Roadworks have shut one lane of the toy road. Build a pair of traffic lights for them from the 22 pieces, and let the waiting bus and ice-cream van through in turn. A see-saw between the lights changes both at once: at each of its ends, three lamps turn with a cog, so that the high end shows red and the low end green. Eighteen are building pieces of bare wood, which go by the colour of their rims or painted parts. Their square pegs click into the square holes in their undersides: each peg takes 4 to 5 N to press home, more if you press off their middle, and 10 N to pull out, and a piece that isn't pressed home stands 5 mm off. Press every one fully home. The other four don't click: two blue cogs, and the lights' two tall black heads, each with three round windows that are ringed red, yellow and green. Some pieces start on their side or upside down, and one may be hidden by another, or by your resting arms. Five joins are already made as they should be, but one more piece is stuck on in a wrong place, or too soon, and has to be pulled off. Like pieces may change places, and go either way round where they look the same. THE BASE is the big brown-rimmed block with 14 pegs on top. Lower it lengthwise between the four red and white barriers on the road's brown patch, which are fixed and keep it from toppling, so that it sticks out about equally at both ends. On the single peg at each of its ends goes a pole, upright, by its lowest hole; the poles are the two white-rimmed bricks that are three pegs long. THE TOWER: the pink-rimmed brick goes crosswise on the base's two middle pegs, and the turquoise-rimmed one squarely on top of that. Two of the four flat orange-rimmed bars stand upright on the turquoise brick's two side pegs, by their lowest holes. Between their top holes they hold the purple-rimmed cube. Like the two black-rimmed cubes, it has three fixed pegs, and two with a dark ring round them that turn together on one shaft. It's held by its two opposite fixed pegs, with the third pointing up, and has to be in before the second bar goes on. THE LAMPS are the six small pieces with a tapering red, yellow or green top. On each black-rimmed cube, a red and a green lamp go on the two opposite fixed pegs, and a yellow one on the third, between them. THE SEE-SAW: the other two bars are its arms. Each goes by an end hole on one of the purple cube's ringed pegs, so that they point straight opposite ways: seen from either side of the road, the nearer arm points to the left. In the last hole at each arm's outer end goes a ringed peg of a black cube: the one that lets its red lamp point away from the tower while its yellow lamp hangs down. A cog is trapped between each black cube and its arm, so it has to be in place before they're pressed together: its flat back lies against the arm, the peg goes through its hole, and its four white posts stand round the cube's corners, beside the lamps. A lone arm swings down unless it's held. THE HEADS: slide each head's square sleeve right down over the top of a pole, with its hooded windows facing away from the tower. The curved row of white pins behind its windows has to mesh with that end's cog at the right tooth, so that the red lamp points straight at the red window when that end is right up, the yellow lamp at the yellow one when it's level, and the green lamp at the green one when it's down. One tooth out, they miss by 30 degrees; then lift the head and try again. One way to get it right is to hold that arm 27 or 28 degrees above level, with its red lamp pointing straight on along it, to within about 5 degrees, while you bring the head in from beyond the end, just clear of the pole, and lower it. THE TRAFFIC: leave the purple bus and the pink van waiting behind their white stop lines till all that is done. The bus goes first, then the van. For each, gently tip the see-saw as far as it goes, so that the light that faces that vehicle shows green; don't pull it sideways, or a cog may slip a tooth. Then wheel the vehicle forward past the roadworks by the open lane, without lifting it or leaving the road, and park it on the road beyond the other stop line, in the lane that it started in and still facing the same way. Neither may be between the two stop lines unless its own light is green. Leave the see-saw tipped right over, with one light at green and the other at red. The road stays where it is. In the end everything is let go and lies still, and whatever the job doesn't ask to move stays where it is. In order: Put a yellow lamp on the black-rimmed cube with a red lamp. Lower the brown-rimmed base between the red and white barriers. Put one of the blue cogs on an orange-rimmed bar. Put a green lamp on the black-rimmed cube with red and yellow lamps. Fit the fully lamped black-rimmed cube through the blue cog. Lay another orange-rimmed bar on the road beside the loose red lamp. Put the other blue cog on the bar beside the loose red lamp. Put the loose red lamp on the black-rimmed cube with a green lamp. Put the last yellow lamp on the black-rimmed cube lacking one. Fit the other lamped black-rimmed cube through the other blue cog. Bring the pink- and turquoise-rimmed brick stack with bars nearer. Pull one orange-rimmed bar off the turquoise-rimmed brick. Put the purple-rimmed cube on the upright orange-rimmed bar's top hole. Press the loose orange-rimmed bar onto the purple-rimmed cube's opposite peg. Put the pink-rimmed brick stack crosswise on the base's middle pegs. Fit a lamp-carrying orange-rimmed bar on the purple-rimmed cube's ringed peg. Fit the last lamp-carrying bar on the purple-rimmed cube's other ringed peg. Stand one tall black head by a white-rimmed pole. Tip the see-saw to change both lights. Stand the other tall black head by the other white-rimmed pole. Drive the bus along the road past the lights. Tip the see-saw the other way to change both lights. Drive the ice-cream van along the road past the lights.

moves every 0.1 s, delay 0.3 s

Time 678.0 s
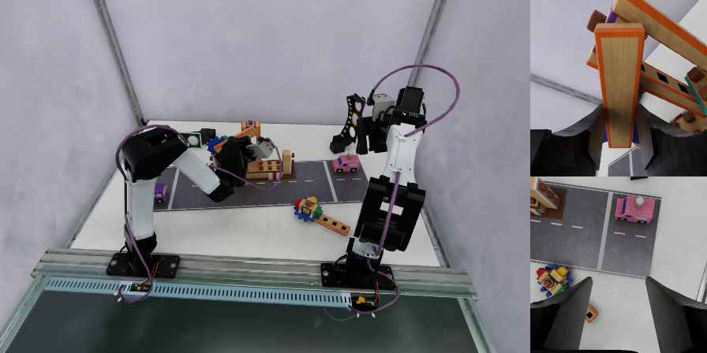C544 R577649434485564576598502519061 L476661466510492599551586502031

R493510501496496498500 L500500500500500500518
R484521499491493497500 L502499496500500500517
R476530498487489496500 L504500492
R469540493482486495500 L509501482
R469545487478485494500 L513501472
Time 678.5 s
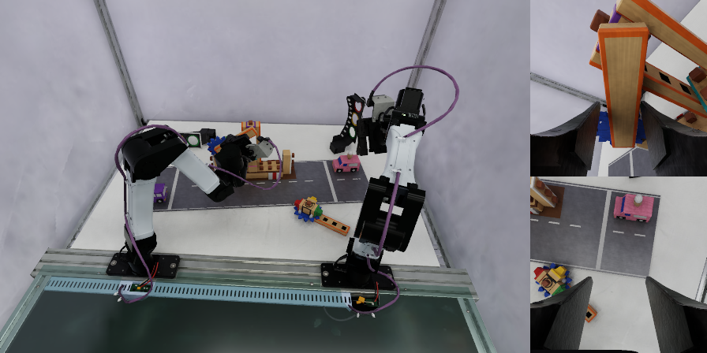C544 R577650434485564575598501519061 L476660466509491599552586503047

R471544481477485492493 L515501463498501501500
R473542478477485491493 L513502459497501500500
R476539474478485490495 L508501456495500498500
R478537472478485489500 L505502455493500498500
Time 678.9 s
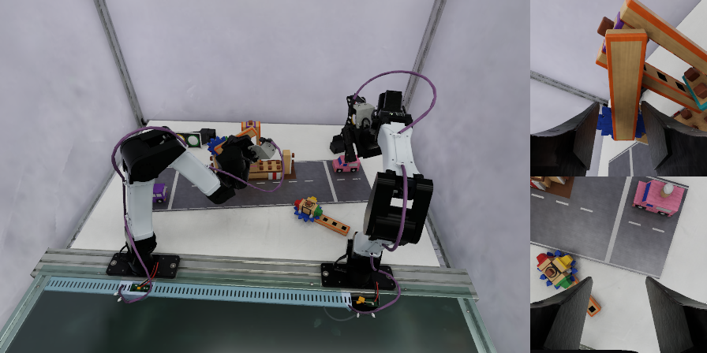C544 R568659434479574563595500532060 L479659461510491599552585503048

R486527477483489492500 L501507468493500499500
R488526475483488491500 L496507476492500499500
R488526473483487490500 L492510481490500501500
R484528469481483488500 L487508489488501502500
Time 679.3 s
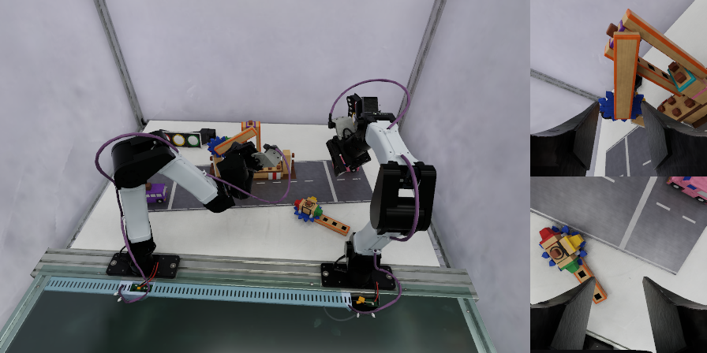C544 R560669430477586546589499546055 L482655447512492599556583500048

R484530466479482487500 L485506496487502502500
R489527465480482485500 L478510508485502503500
R492525464480483485500 L476515516483502505500
R495521464481482484500 L471518522481502504500
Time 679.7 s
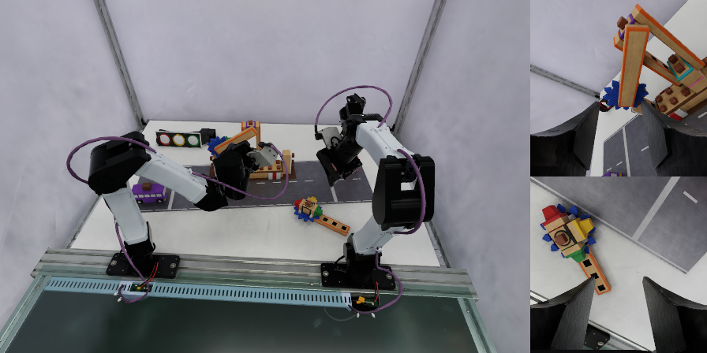C544 R556674426480591535583497555055 L480651442512497599559580496048

R497519464481482484500 L471517523480502503500
R500518466483483484500 L470516520479503500500
R502518467484484485500 L469516517478502498500
R504513473487488488500 L481517510481503499500
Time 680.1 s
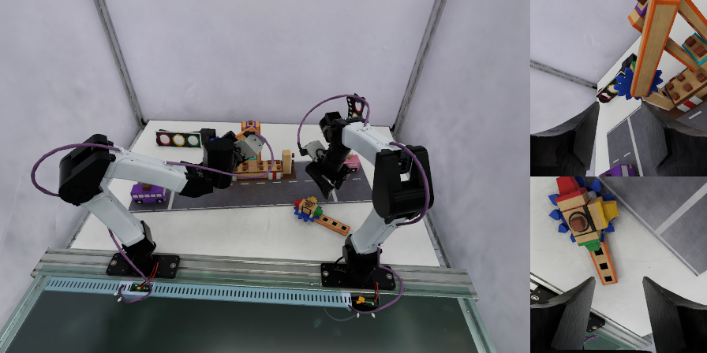C544 R551681418487598517571497571055 L468650446510509599560579487048

R505514479489492491500 L480518506481502497500
R506515483491494492500 L477519505480502496500
R505514484492495494500 L477516505482500496500
R503513488493495495500 L471512502481498493500
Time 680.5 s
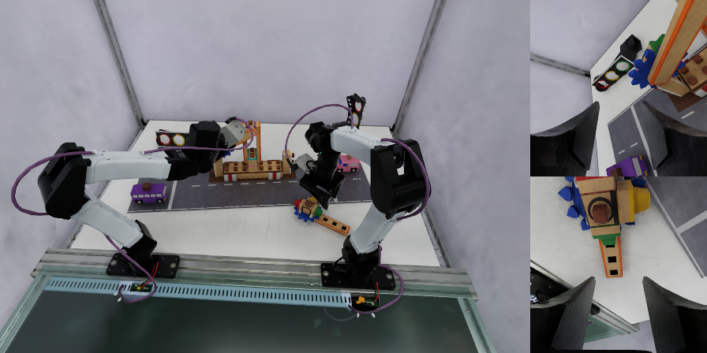C544 R549686413496600507560497580055 L456650452509523597562575476048

R502510492495496496500 L473512498480499491500
R502508493496497497500 L475513497481499491500
R502506492496497497500 L470512494480497489500
R502504492495497497500 L471513490479497487500
